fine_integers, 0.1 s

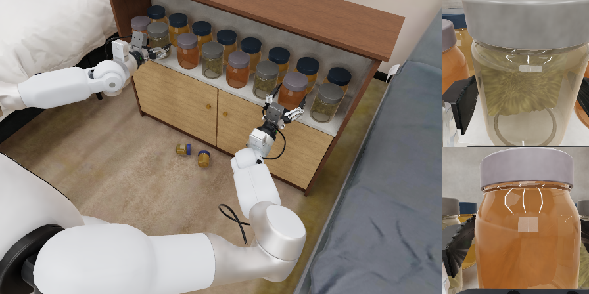R 769 -262 524, 94 -6 34, -6 -100 0, 87. L 767 280 506, 99 7 -15, 7 -100 0, 80. Camera 6 -415 1171, 53 29 -80, 51 -86 3
76868,-26174,52444,17694,-510,25319,8674,76656,28032,50633,-23484,-843,-20186,7997

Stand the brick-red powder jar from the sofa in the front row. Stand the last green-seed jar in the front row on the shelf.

78621,-25926,52354,17706,-554,25404,6554,78325,28372,50461,-23401,-863,-20233,6549
